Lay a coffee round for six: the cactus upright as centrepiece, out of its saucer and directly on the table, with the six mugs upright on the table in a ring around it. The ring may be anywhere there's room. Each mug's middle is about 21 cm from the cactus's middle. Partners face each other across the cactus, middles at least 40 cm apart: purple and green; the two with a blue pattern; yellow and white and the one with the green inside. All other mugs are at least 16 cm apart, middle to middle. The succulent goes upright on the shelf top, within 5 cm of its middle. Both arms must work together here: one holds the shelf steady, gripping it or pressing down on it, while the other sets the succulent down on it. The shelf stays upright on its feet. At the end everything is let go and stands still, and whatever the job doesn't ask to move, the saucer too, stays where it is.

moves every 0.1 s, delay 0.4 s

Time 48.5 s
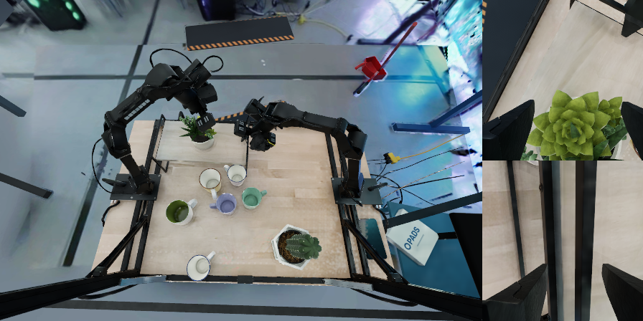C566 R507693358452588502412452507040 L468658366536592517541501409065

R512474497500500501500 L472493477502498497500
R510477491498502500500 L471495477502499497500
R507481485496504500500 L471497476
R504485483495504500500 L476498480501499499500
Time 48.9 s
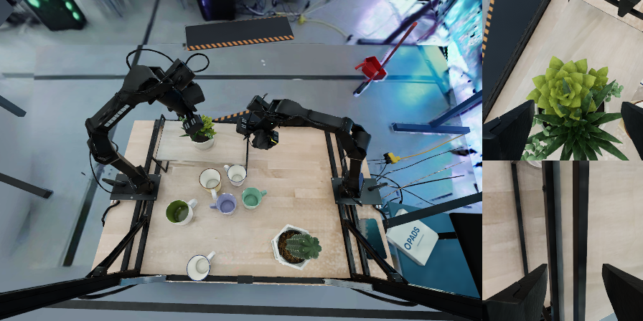C566 R510687358452588502412452507040 L459653359538590520543502410065

R500490477494505500500 L478506481
R496495470492507500500 L477515481
R495498469492506500500 L479516483499501501500
R494501470492506500500 L482520485498501503500
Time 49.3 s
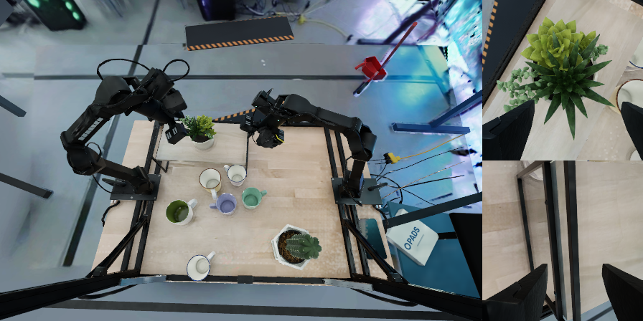C566 R513680353453588500413453514040 L448651350541588523544503410065

R492504468491507499500 L483527486498501504500
R490505465490508499500 L483530486498501505500
R490506466490508499500 L486528489498501505500
R489507466491507498500 L488527491498501506500
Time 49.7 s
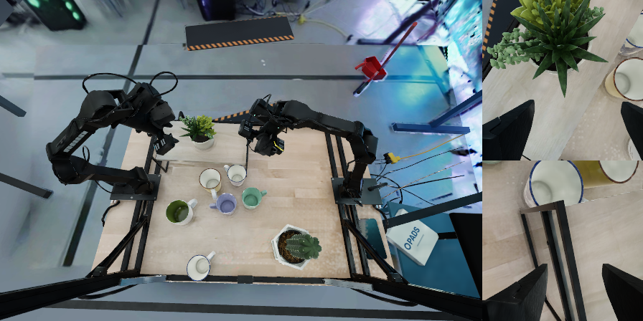C566 R512680342454589495414457527040 L440657343539589522544503410065

R489507466491507498500 L490525492498501505500
R490507467491507497500 L492522493498500503500
R491509467491508497500 L493520494
R490508467491507497500 L493519495
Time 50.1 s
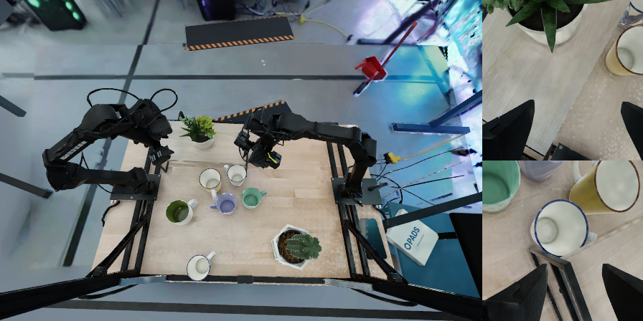C566 R507683328455589488417464543040 L434668338533592519542504409065

R491510467491508496500 L496511497
R491511467491508496500 L499504499
R492511468492508496500
R493511471493507497500
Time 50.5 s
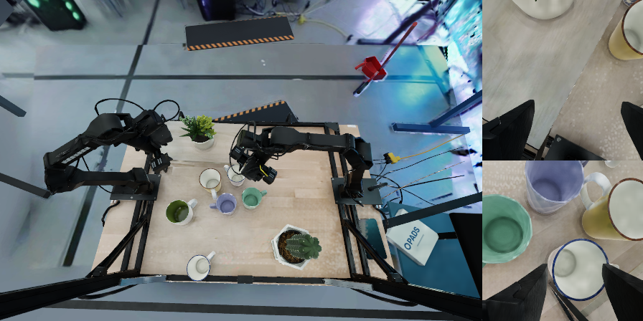C566 R504688315458589482421474556040 L430677336531594517542503409065

R494510476494506497500
R495509480495505497500
R496506484496504498500
R497504487497503499500
